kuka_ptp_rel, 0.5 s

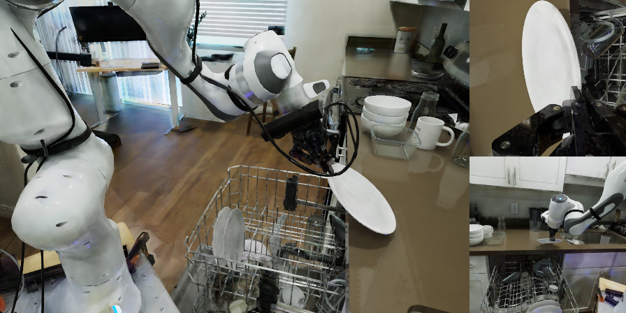R joints -27 -12 18 -142 -42 145 -5, 515 -146 123, 27 -49 -83, -42 71 -56, 5. Camera -30 -507 493, 52 71 -48, 81 -59 1

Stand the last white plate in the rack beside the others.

PTP_REL {A1 5.97, A2 -2.74, A3 0.57, A4 1.02, A5 11.38, A6 -6.69, A7 -4.80}
GRIP(0.2)
